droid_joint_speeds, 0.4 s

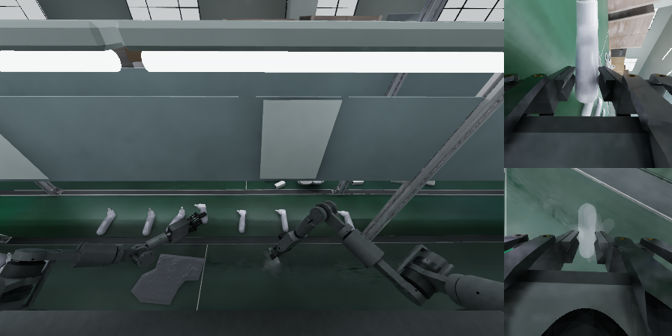R joints 120 -84 -108 -72 40 84 6, 452 -117 82, -3 36 -93, 47 -82 -33, 24. L joints 66 65 -11 -56 -83 -34 -67, 664 280 72, 73 -57 -38, 27 -27 92, 33. Torso joints 117. Base. Camera 102 1 936, 76 0 -65, 0 -100 0

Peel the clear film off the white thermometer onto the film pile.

[-0.01, -0.01, -0.01, 0.07, 0.00, -0.07, -0.04, 0.77, -0.02, 0.06, 0.07, 0.14, 0.07, -0.06, -0.13, 1.00, 0.000, 0.000, 0.000, 0.000]
